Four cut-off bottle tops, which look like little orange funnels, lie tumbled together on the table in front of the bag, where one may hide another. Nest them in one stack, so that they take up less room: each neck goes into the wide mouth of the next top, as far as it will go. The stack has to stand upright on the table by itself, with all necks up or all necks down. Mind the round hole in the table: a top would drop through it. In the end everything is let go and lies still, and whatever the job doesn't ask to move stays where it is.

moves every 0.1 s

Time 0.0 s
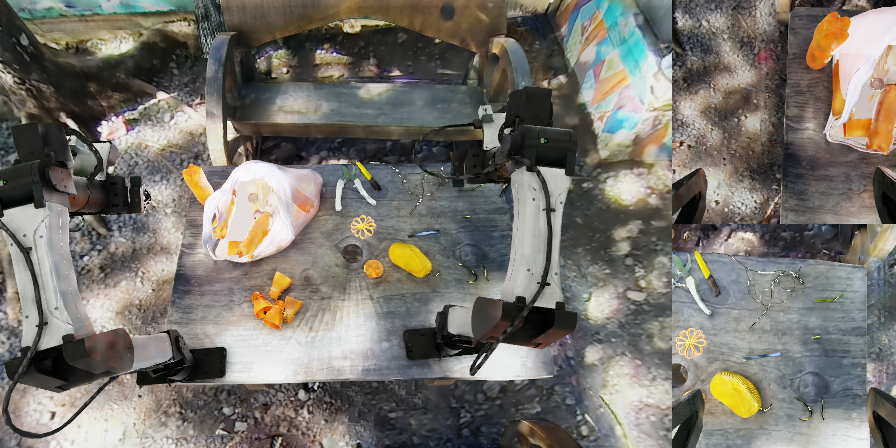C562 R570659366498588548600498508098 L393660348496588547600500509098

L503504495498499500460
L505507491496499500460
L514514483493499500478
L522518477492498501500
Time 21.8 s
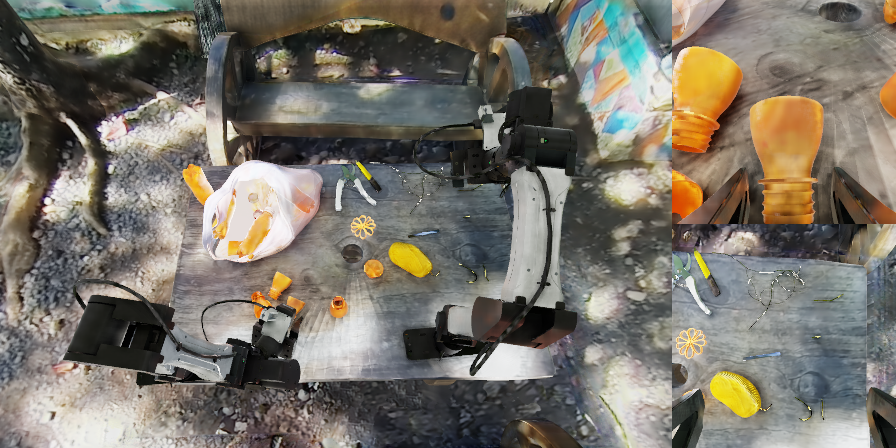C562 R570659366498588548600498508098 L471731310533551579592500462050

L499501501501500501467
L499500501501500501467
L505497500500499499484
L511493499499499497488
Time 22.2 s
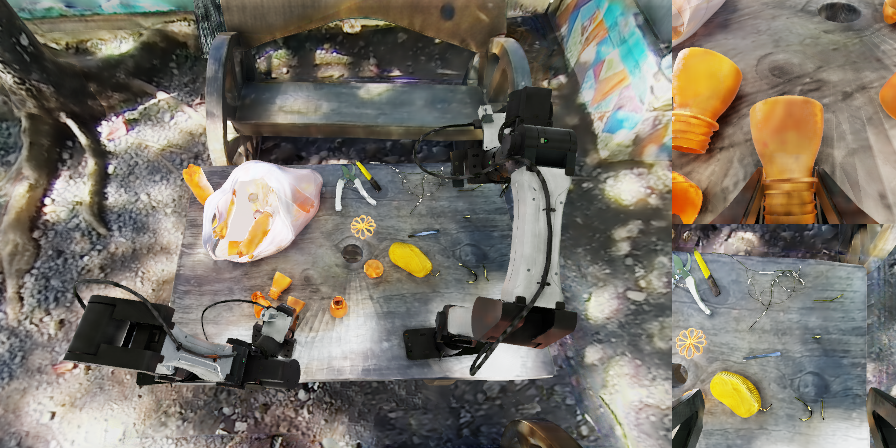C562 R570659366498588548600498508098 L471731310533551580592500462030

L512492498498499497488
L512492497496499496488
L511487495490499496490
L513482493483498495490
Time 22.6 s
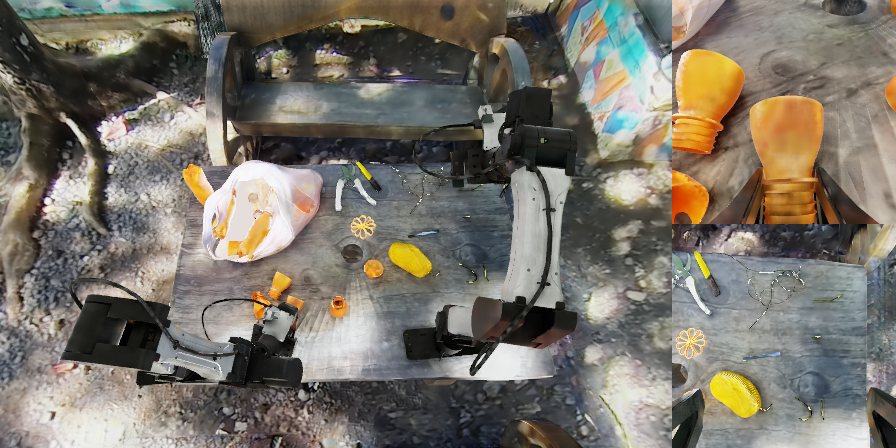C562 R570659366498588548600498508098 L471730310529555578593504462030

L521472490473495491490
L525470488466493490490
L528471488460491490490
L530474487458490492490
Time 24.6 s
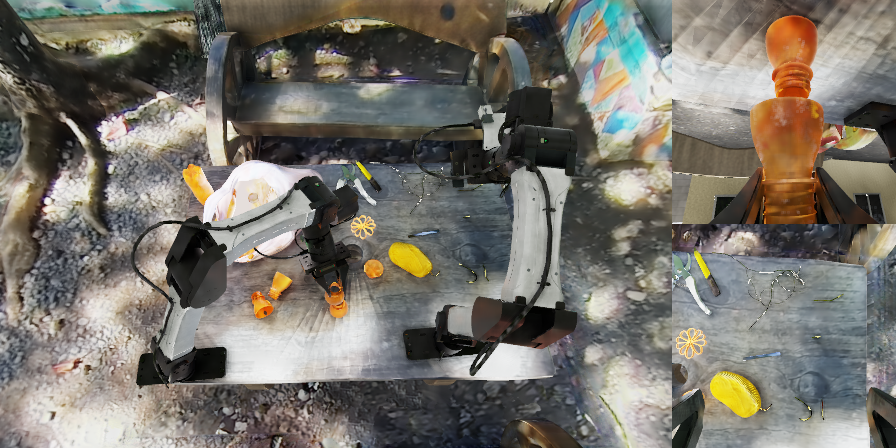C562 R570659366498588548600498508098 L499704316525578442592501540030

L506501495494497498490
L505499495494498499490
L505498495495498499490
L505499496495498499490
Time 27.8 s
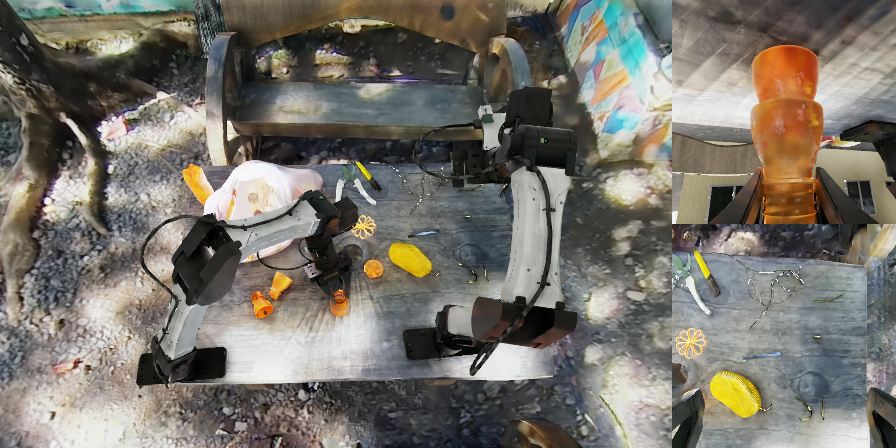C562 R570659366498588548600498508098 L501715315529573439590500543030

L496508497
L496508497
L496508497
L496507497
L496507497501501502532
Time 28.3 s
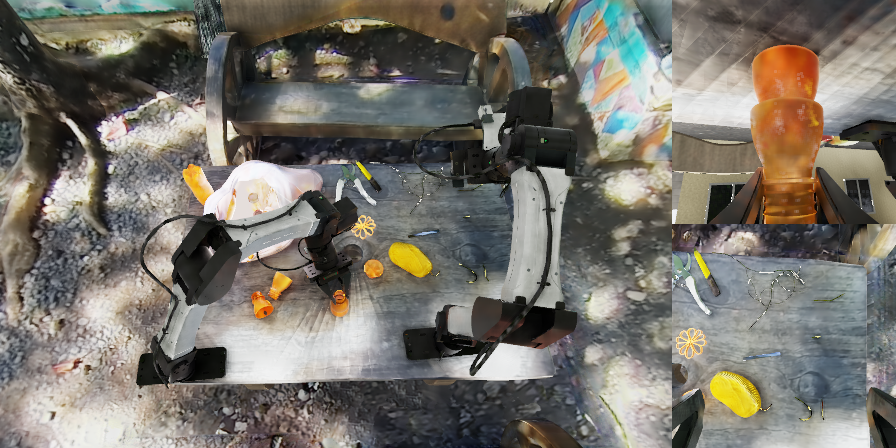C562 R570659366498588548600498508098 L501715315530573438590499543035

L496507497501501502532
L498496503504501500519
L503484509506501497500
L503481508508503497500
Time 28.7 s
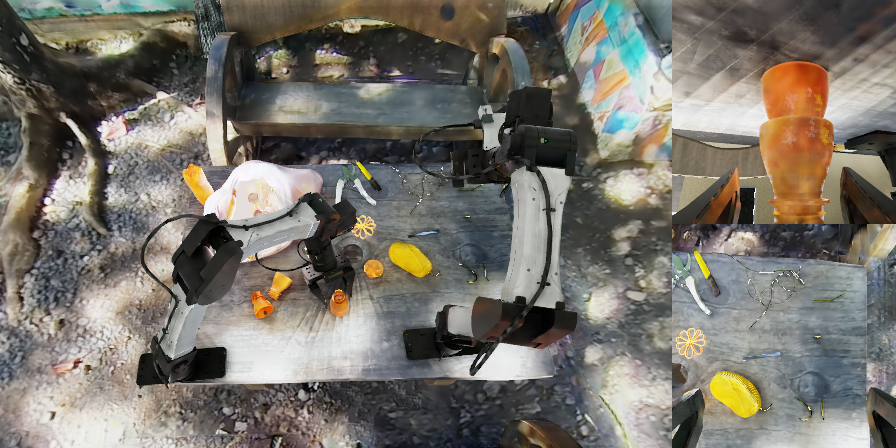C562 R570659366498588548600498508098 L500717315527575439591501542060

L504480507509505497500
L500476514518510497500
L498470522526514496500
L493472527535520497500
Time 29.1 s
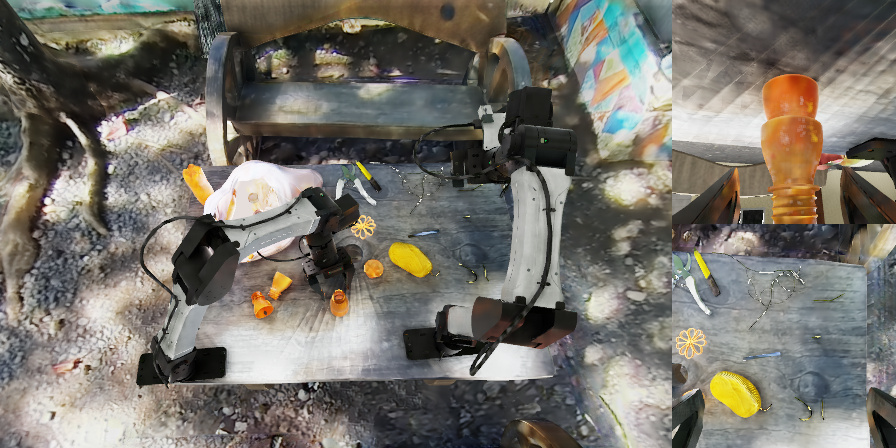C562 R570659366498588548600498508098 L498715319521583448593499536060

L488473529541524497500
L484473530544526497500
L480474531545527496500
L471480527544526498500
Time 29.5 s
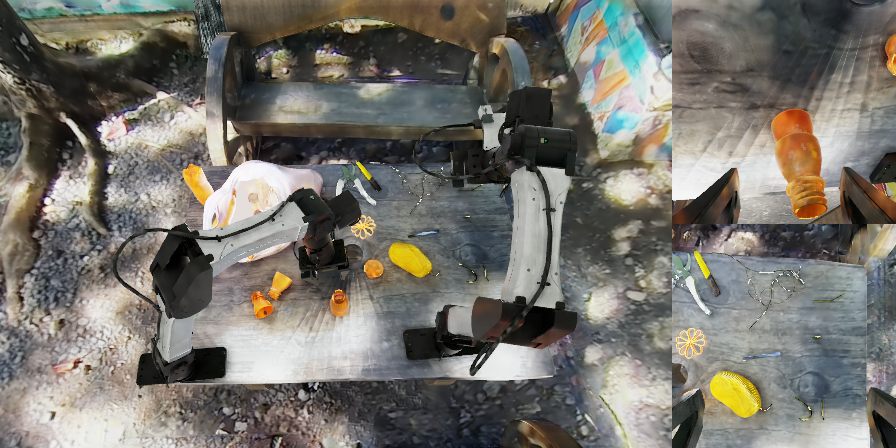C562 R570659366498588548600498508098 L494711326515597481598487511060

L465483524543526499500
L459486518542525501500
L457487514541524501500
L454491510539523502500
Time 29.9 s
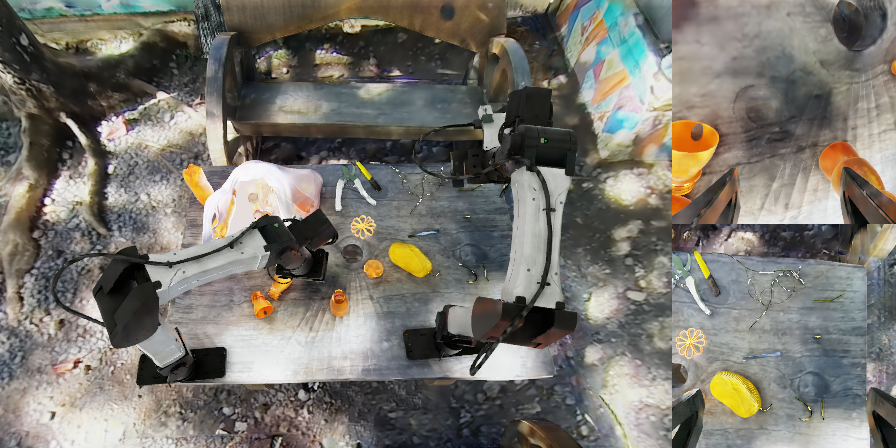C562 R570659366498588548600498508098 L482712330517597518598485484060

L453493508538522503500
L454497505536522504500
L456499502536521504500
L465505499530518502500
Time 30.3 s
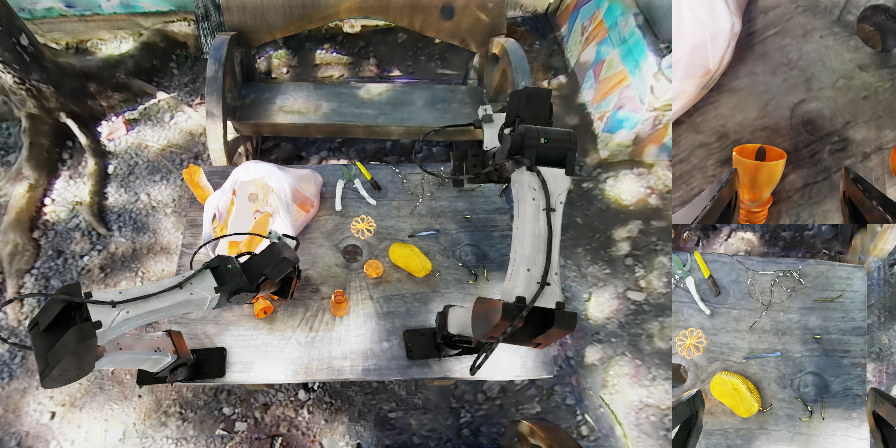C562 R570659366498588548600498508098 L468715330525585547592494462060

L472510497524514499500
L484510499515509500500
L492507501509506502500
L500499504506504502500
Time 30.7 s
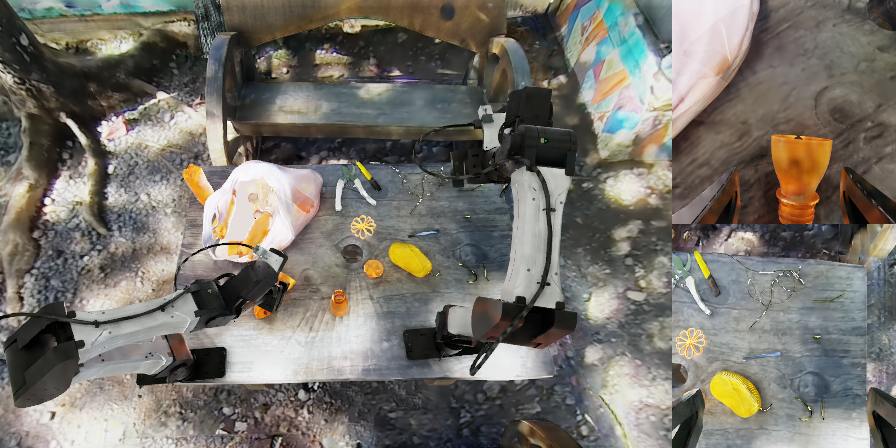C562 R570659366498588548600498508098 L462720329530578555589498454060

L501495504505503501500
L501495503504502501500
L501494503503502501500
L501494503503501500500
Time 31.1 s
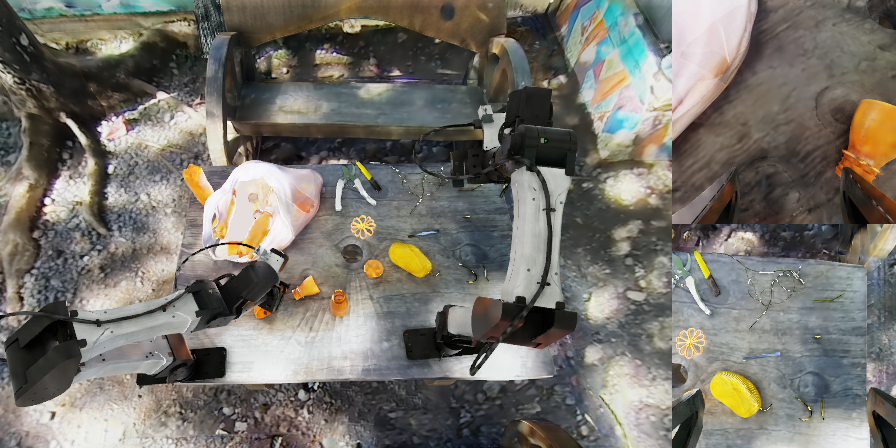C562 R570659366498588548600498508098 L462721329530578556588499453060

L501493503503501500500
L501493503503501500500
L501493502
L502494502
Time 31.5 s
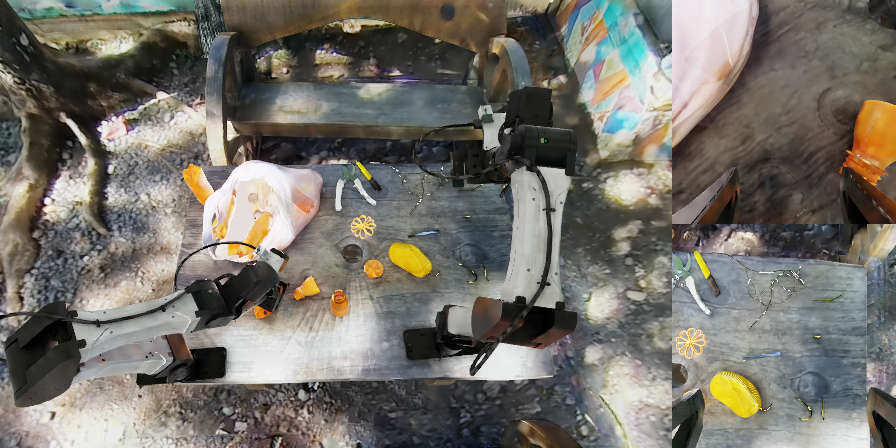C562 R570659366498588548600498508098 L462720330529577557588501453060

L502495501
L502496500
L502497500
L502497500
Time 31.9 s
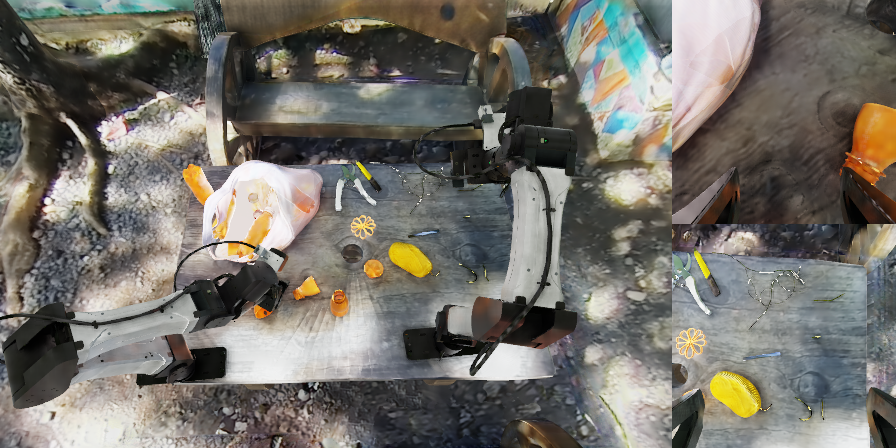C562 R570659366498588548600498508098 L462720330530576557588501453060

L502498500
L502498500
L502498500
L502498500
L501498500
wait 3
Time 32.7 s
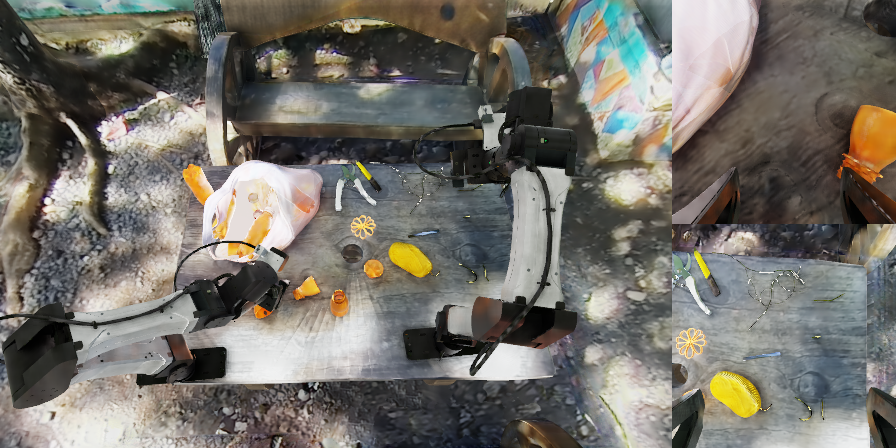C562 R570659366498588548600498508098 L462719330530576558588501452060

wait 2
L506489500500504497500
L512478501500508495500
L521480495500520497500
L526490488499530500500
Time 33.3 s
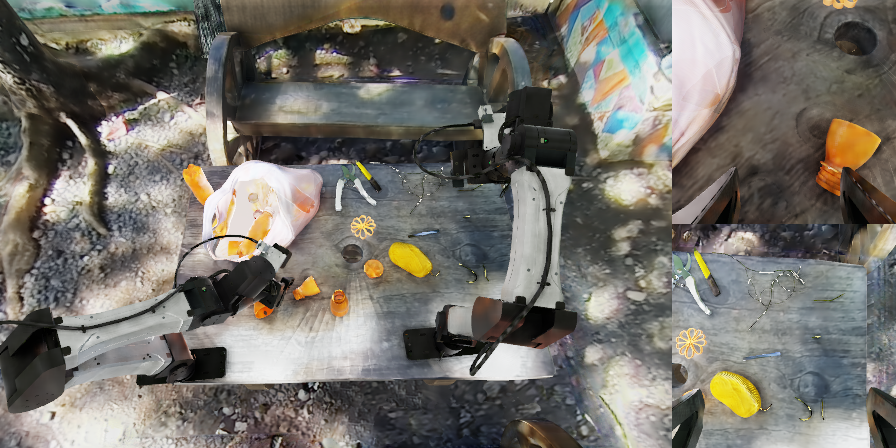C562 R570659366498588548600498508098 L467713330539574555583499444060

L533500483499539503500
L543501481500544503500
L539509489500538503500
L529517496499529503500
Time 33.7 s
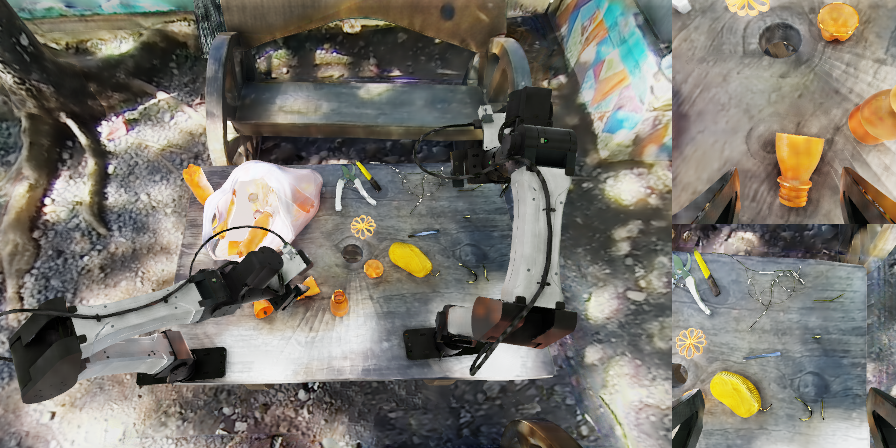C562 R570659366498588548600498508098 L478713327553575538558501418060

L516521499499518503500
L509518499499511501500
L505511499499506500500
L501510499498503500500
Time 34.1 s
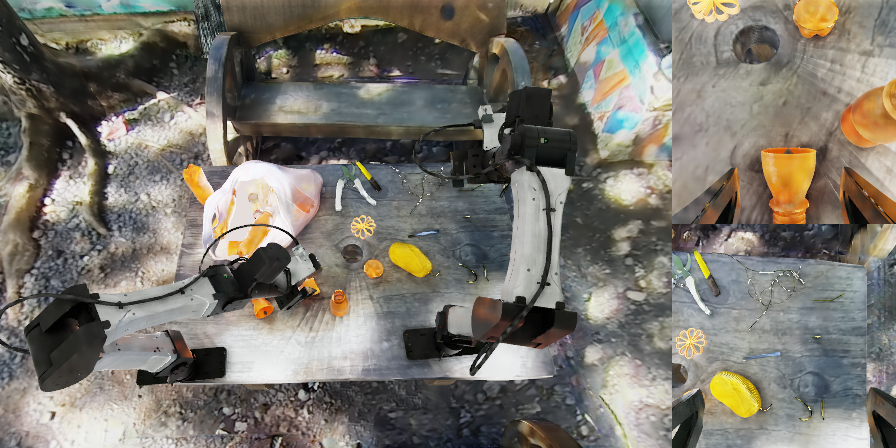C562 R570659366498588548600498508098 L482716327556576533549502413060

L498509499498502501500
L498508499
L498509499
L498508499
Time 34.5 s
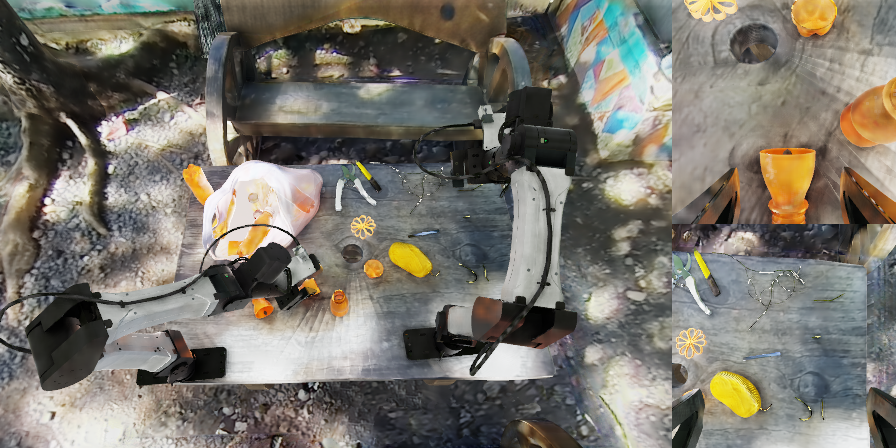C562 R570659366498588548600498508098 L482717327557576532548501412060

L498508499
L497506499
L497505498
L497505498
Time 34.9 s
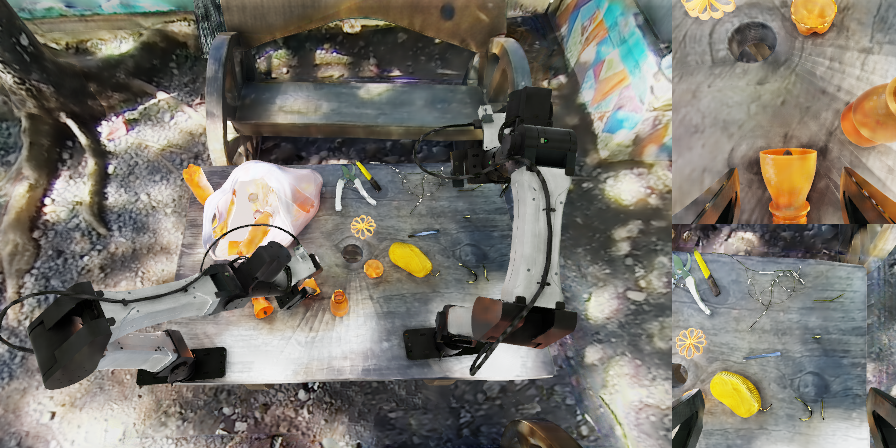C562 R570659366498588548600498508098 L482718327557576531547501412060

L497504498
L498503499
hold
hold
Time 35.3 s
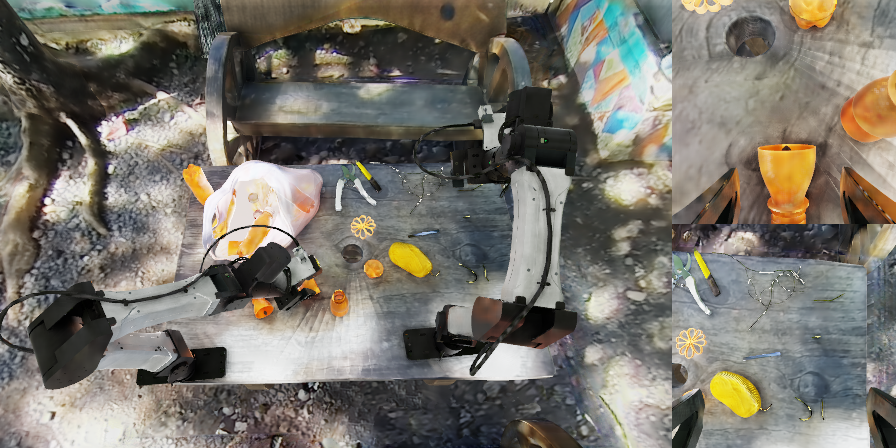C562 R570659366498588548600498508098 L481719327556577531547501412060

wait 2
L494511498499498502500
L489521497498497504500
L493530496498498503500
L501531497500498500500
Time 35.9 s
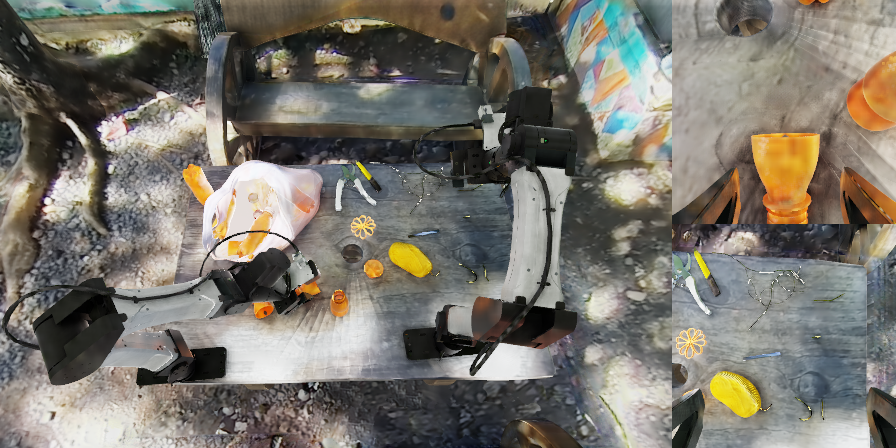C562 R570659366498588548600498508098 L480725326556577530547500412060

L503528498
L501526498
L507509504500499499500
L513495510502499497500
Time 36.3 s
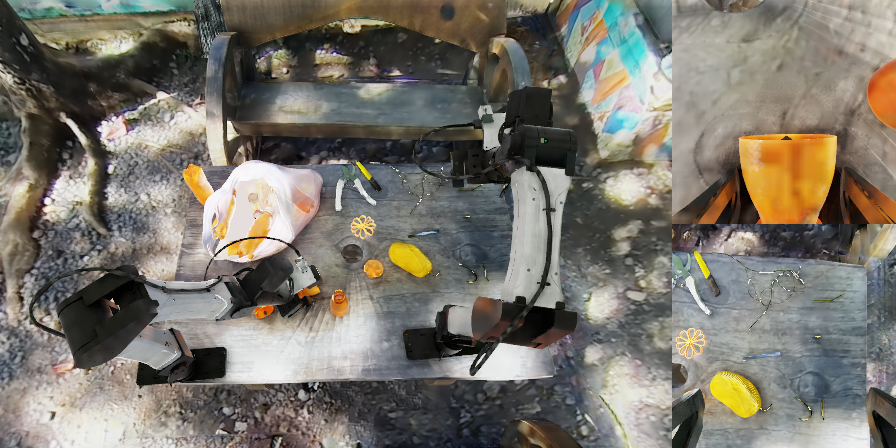C562 R570659366498588548600498508098 L481733326556577530548500412060

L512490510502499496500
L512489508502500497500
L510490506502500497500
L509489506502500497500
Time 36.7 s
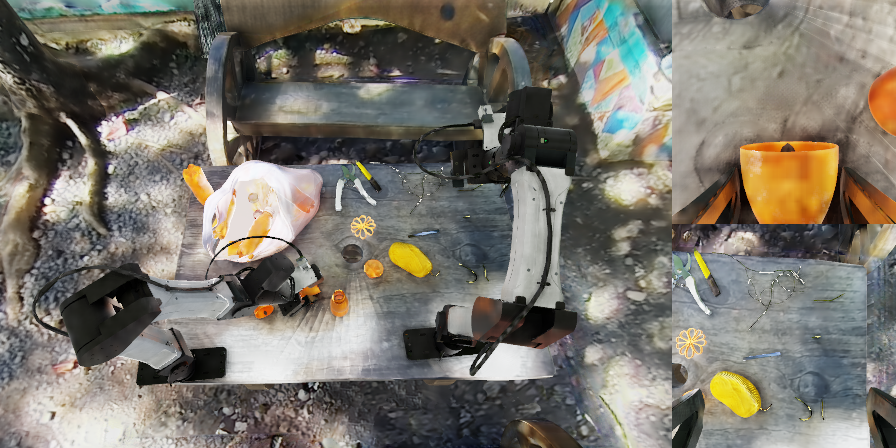C562 R570659366498588548600498508098 L482732327556577531548500412060

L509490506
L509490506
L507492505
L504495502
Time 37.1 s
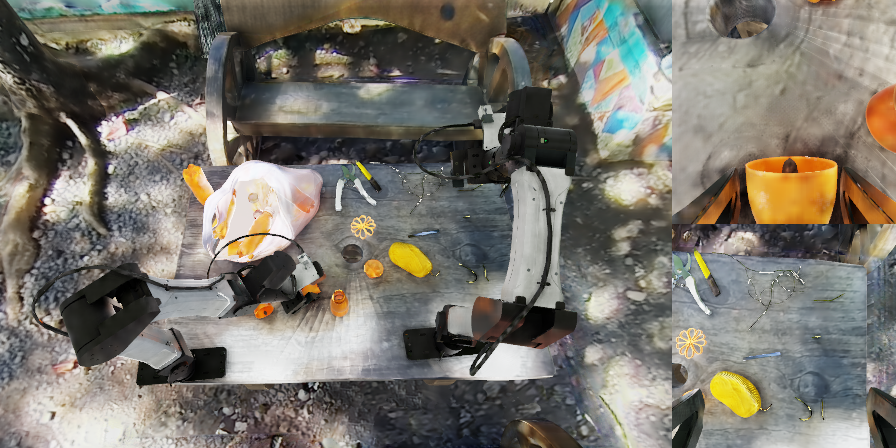C562 R570659366498588548600498508098 L483730328558575532548501412060

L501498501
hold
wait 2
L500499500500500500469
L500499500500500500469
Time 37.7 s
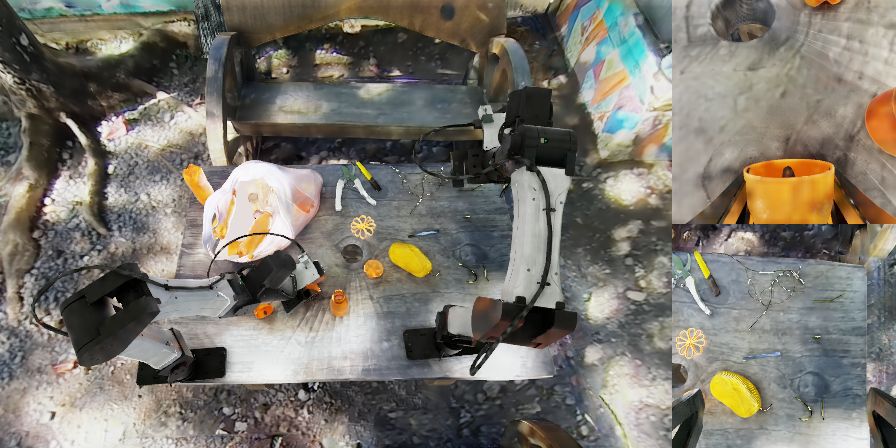C562 R570659366498588548600498508098 L484730329558575532548501412042

L499497501501499500485
L497494502502498501489
L499492500503500502490
L501490498504502502490
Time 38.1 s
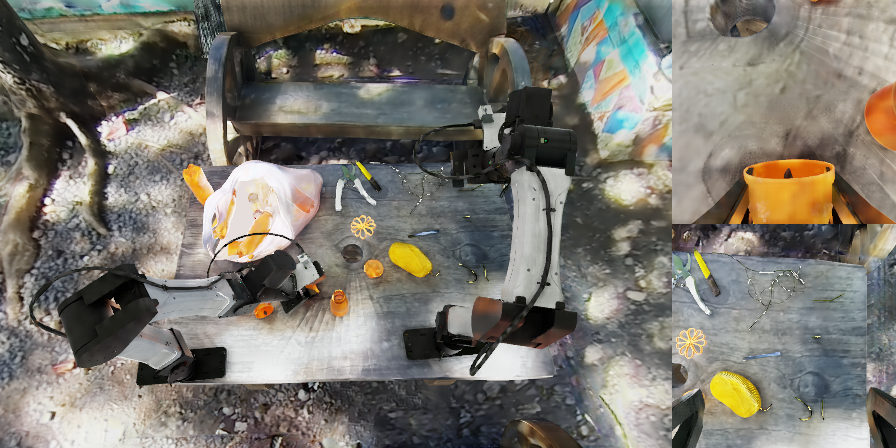C562 R570659366498588548600498508098 L483730328557576531547501412040

L503480499508506506490
L502472501512509511490
L504466501516515518490
L505466502519520524490
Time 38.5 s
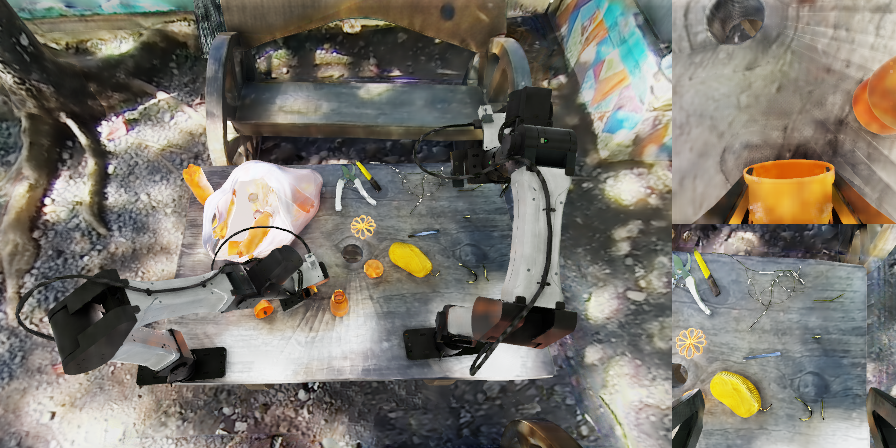C562 R570659366498588548600498508098 L482723327547583530537512408040

L507465502520523527490
L508464502521524528490
L510466502521524529490
L509468500521524531490
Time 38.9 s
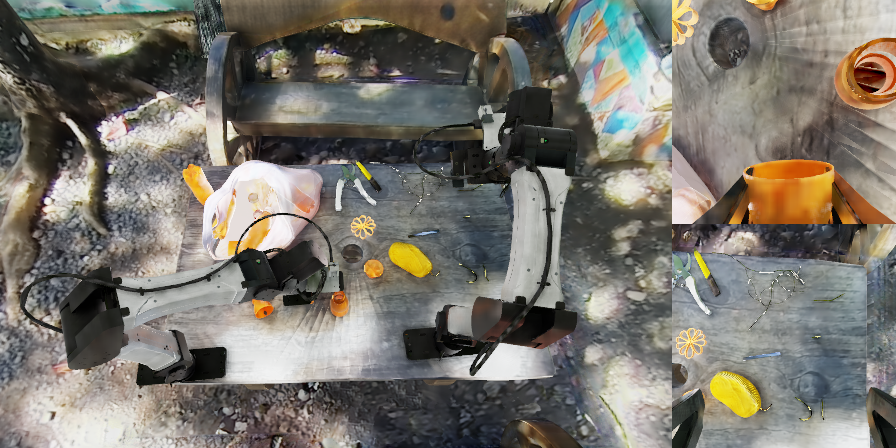C562 R570659366498588548600498508098 L485711326527590533505533406040

L511469500522524531490
L512469500522525531490
L513471500522525532490
L514473500522525532490
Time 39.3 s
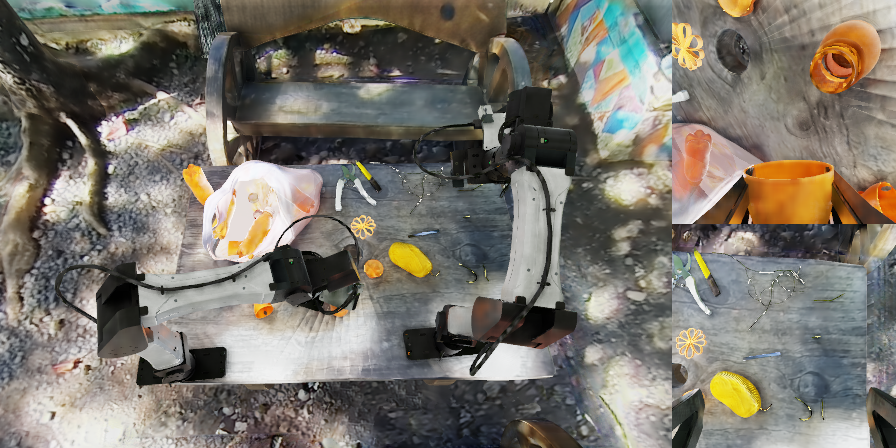C562 R570659366498588548600498508098 L489701323506590543467542415040

L515476499522526532490
L515478498522526532490
L515481498522526533490
L516484498522527533490
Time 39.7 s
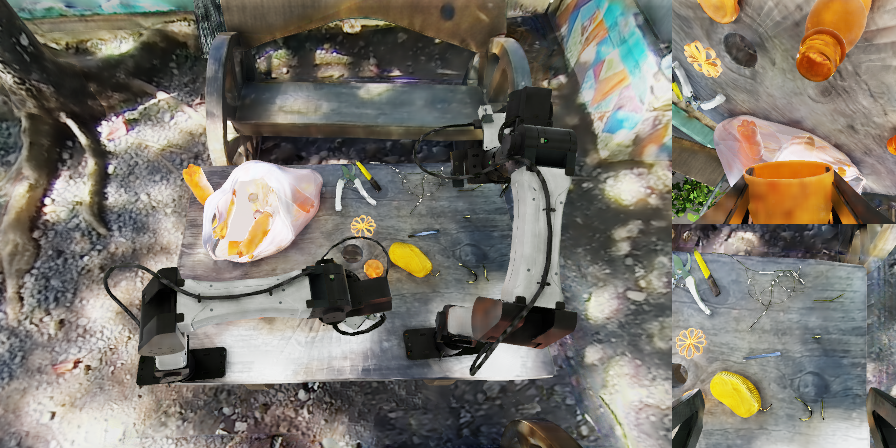C562 R570659366498588548600498508098 L494694321490581557433537436040

L516488499521527533490
L516491499521527534490
L514496499520526534490
L513501498520526533490
